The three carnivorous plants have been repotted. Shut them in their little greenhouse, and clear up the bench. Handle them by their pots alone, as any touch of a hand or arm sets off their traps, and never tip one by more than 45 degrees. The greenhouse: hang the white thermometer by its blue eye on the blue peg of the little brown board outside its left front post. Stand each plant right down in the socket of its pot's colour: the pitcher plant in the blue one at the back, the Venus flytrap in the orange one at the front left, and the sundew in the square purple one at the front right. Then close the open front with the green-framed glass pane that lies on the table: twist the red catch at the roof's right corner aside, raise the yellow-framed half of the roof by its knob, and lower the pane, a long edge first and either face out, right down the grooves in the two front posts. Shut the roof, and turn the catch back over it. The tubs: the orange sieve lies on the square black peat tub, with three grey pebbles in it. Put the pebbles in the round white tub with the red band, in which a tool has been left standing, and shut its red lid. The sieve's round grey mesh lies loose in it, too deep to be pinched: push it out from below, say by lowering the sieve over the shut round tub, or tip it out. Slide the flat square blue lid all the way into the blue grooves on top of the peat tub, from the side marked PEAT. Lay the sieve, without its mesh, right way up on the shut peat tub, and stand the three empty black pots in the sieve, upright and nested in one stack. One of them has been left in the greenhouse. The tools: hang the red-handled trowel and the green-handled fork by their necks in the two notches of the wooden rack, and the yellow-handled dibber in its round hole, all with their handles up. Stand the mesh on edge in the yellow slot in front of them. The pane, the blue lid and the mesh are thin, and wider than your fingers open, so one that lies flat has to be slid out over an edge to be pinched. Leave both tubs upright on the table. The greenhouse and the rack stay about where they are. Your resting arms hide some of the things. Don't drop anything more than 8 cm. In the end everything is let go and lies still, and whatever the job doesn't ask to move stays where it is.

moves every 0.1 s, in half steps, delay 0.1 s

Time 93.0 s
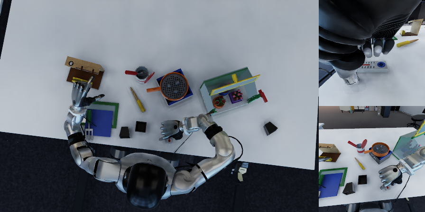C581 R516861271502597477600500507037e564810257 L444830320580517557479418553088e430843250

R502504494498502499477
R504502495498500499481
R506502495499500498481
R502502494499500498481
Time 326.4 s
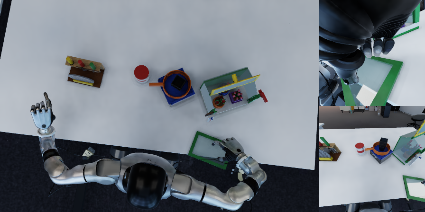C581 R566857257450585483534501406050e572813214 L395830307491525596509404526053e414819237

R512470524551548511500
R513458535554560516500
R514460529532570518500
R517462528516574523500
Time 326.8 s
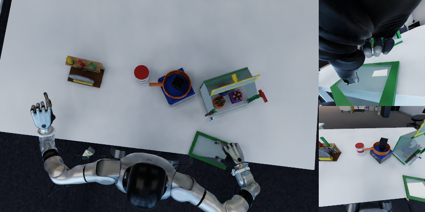C581 R567855257443579520503526404050e568813203 L395830307491525596509404526053e414819237

R517466526498574522500
R519476520486570521500
R516490509474564517500
R515496504471558514500
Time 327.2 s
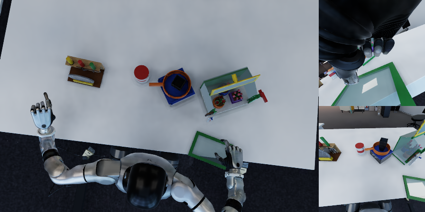C581 R568851260447574542459521411050e562809193 L395830307491525596509404526053e414819237

R513504498469552512500
R512510493471544508500
R512514487475538507500
R513516485477532506500
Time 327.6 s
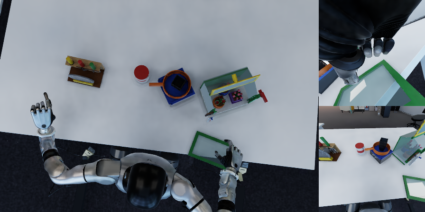C581 R570852260455578544434504425050e559804190 L395830307491525596509404526053e414819237

R511516484482524505500
R510516486484520504500
R505510489491512502500
R502506492494506500500
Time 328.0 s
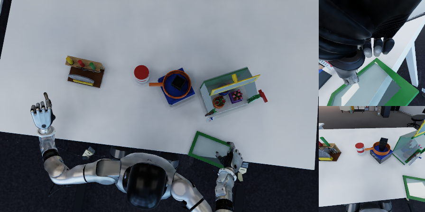C581 R571854258459580543424496435050e559803190 L395830307491525596509404526053e414819237

R502504494
R504504495
R502504494
R502504494
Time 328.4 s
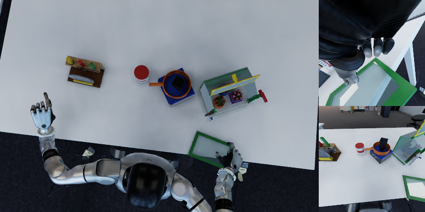C581 R571854258460581542423495436050e559803191 L395830307491525596509404526053e414819237

R501502496
hold
hold
hold
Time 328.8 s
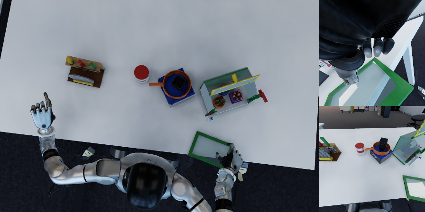C581 R571854257460581542423495436050e559803191 L395830307491525596509404526053e414819237

hold
R501516498
R501532498
R500540494498500501500
R503536488496502501500
R502528486493502502500
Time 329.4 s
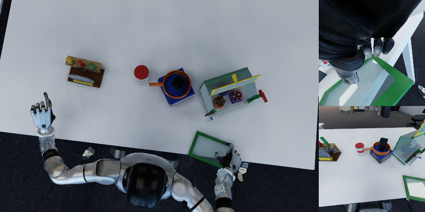C581 R571859257459581542423494437050e561804192 L395830307491525596509404526053e414819237

R502524486493502502500
R500520487491500502500
R500516487491500502500
R510516486492490500500
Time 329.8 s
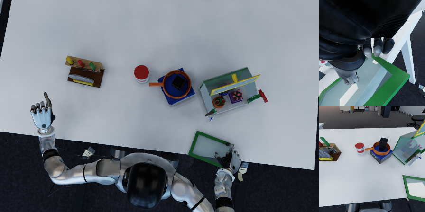C581 R571860257459580544422495437050e561805192 L395830307491525596509404526053e414819237

R520516487492482500500
R527516487490474499500
R527516487490474499500
R527516485490474497500
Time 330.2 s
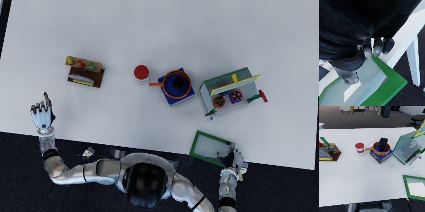C581 R573860258454580539431495428050e562806193 L395830307491525596509404526053e414819237

R529516486490476497500
R527516485490474499500
R529516486490476499500
R525516484490480499500
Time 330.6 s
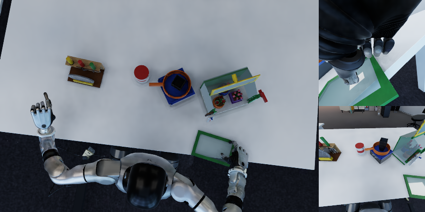C581 R577860258449580530444496417050e564807196 L395830307491525596509404526053e414819237

R522516483490486497500
R518516482490494497500
R513516483490500497500
R511516484490502499500
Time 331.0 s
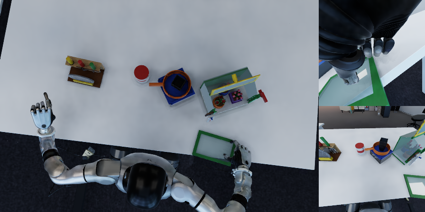C581 R579860258446580526452496412050e566808199 L395830307491525596509404526053e414819237

R510516486488502499500
R510514486490502499500
R508516486490504499500
R508516486490504499500
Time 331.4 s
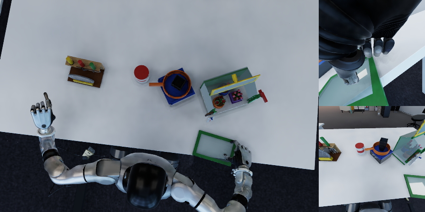C581 R579860258446580525453496412050e566808199 L395830307491525596509404526053e414819237

R508516486490504499500
R522518473488504499500
R536518461488504499500
R552518451488506499500
R556518450487506500500
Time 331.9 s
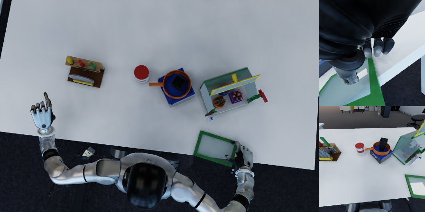C581 R582860256446581525454496411050e566809199 L395830307491525596509404526053e414819237

R556518450487506500500
R555520447487506502500
R547518451487506500500
R540518455487506502500
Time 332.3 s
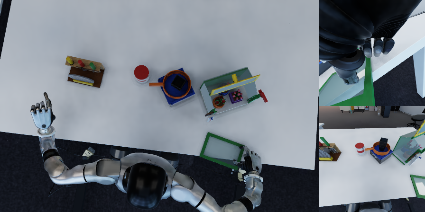C581 R590860252446581524454496411050e567813201 L395830307491525596509404526053e414819237

R525518464487506502500
R515518471487508502500
R507518475487506502500
R506518479487506502500
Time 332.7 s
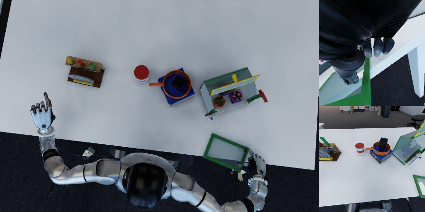C581 R593860249447581525453496412050e567816202 L395830307491525596509404526053e414819237

R506518481487504502500
R503518482487504502500
R504518480487504502500
R505518483487504502500
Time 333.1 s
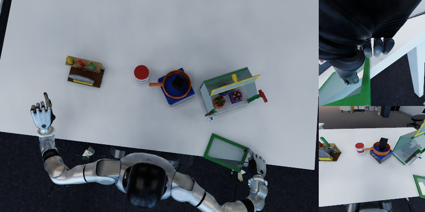C581 R593860249447581525453496412050e567816202 L395830307491525596509404526053e414819237

R503502490494502500500
R500488500498502499500
R500474500
R501462504498500501500
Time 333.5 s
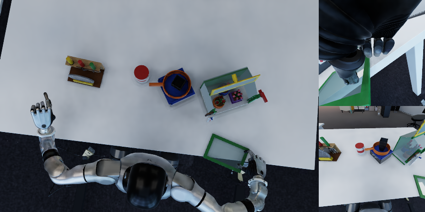C581 R593860248447581523452494412050e567814201 L395830307491525596509404526053e414819237

R511456514484506506500
R519456520468512511500
R523456521454522516500
R526454518449528518500
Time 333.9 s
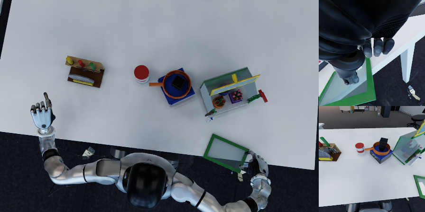C581 R594855247443582509450475417050e568806203 L395830307491525596509404526053e414819237

R524450511449536518500
R523452498451542517500
R514458479453552518495
R509462463454558516495
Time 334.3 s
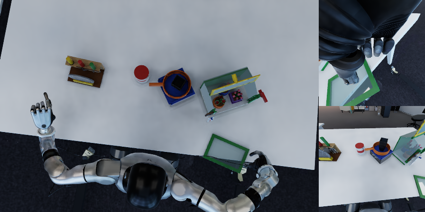C581 R597849247434575495441444443049e569800206 L395830307491525596509404526053e414819237

R493472446465566519500
R487480430475574520500
R469494422493576525495
R459506419505578526495
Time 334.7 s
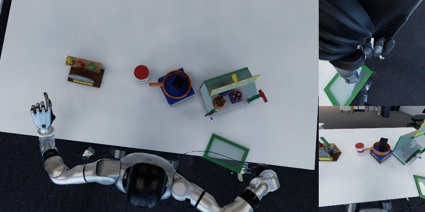C581 R595845237425566509434428481044e566799202 L395830307491525596509404526053e414819237

R447520432520574533500
R443530444527568537500
R442538464531560544500
R444542479532556547500
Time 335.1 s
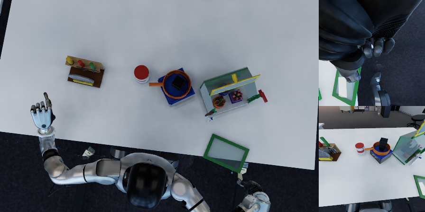C581 R587848224428548550444417499040e558803189 L395830307491525596509404526053e414819237

R449546502527550552500
R453546518524544553500
R466544538515536554500
R476542547507534554500
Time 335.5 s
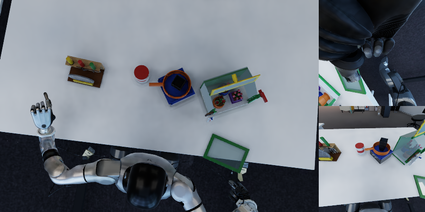C581 R579855226437517576470405496040e553812185 L395830307491525596509404526053e414819237

R486536554499526548500
R491530552494522542500
R496522536491514531500
R499516525491510522500
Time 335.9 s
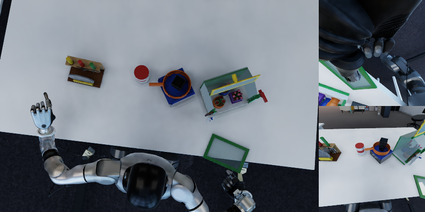C581 R577861236446500584494400496040e558819190 L395830307491525596509404526053e414819237

R499510510494506513500
R499504504498504506500
hold
hold
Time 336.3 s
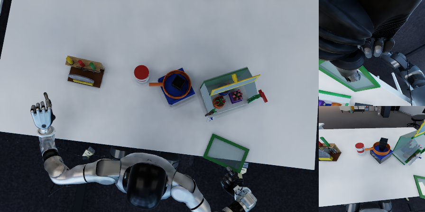C581 R576863238449499586501400499040e560821192 L395830307491525596509404526053e414819237

hold
hold
Re512468503
Re517448507
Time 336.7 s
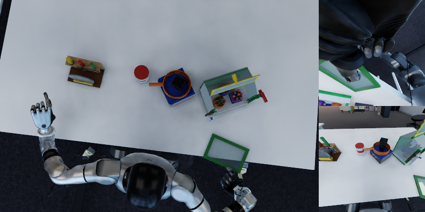C581 R576863238449499586501400499040e560821192 L395830307491525596509404526053e414819237

R501498504
R502500507
hold
R502504492494498498500
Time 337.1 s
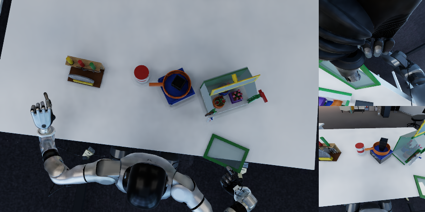C581 R576862239449496586502400497040e561816193 L395830307491525596509404526053e414819237

R502502494
hold
hold
hold
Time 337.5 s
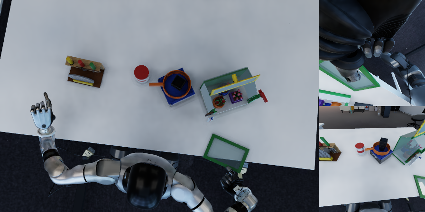C581 R576862238449498586501400499040e562815193 L395830307491525596509404526053e414819237

hold
hold
hold
R493502510
R486502521
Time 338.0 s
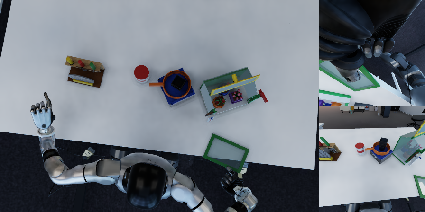C581 R576863238449499586501400499040e562815193 L395830307491525596509404526053e414819237

R478502531
R475500534
R479500529
R480498525
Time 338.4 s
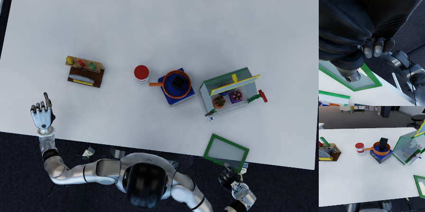C581 R574864242449500586501400500040e562817193 L395830307491525596509404526053e414819237

R487498515
R491496510
R496496505500500500462
R497496503502500501462
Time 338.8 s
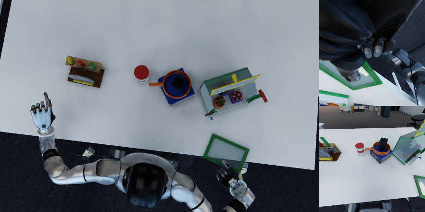C581 R572864245449500586501400500026e561818193 L395830307491525596509404526053e414819237

R497496503502500501492
hold
hold
hold
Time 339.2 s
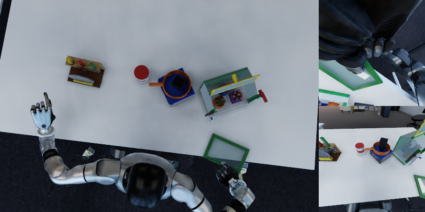C581 R572863245450499586501400500006e561818193 L395830307491525596509404526053e414819237

hold
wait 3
R499476502
R499454502
R501436504512494493498
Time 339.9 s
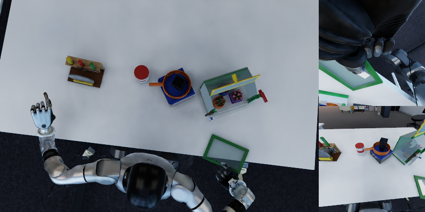C581 R571862244449501586501400502006e561817193 L395830307491525596509404526053e414819237

R504430509523488486498
R508424509539478467498
R510418507548470456498
R513410512559466446498
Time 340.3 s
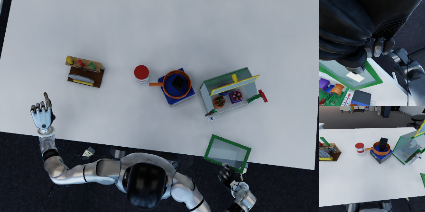C581 R572851244443495582492401488006e559814190 L395830307491525596509404526053e414819237

R512408516562466445498
R512408522564468444498
R512408524564468444498
R512410531564470444498
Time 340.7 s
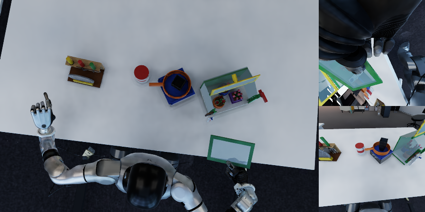C581 R574836247426488566470418451006e556815187 L395830307491525596509404526053e414819237

R513414535564472446498
R515418540564476446498
R514420544562478443498
R515426550561480441498
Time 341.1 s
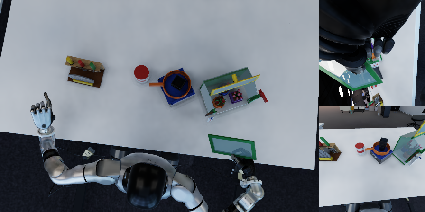C581 R575821255412491547461456419006e559820191 L395830307491525596509404526053e414819237

R513432554559482440498
R514438560554486435498
R516446561551490432498
R515454565544492427498
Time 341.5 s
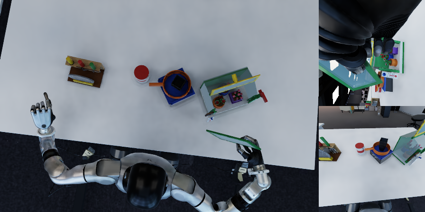C581 R577809265407509536464502407006e566823201 L395830307491525596509404526053e414819237

R515460565539494424498
R513470564531496422498
R513474562528500419498
R514486560520502418498
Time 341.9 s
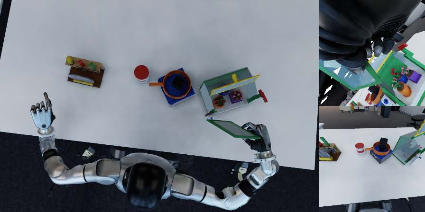C581 R579801276417541537479538410006e572819215 L395830307491525596509404526053e414819237

R513490556513504418498
R512502551505506418498
R511502547503508418498
R512510545495508415498
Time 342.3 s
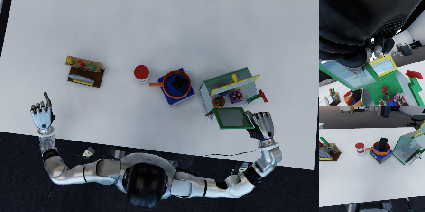C581 R580797286445571543502553415006e574812226 L395830307491525596509404526053e414819237

R511508543495510415498
R512514539491512416498
R510516536489512416498
R503506534492512414498
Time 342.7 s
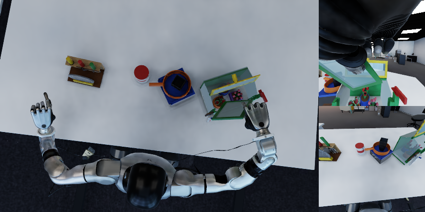C581 R581799293488590542523543413006e574807232 L395830307491525596509404526053e414819237

R504506530492512414498
R502506528491514416498
R503500526492514419498
R500498521494514427498
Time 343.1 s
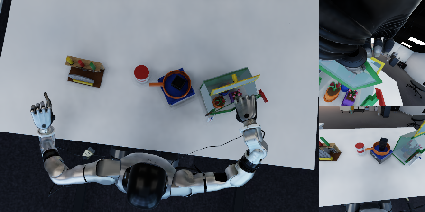C581 R581802299536587534535521409006e573805235 L395830307491525596509404526053e414819237

R501496517496514434498
R503492511499514446498
R504490509501512454498
R504488507503510468498
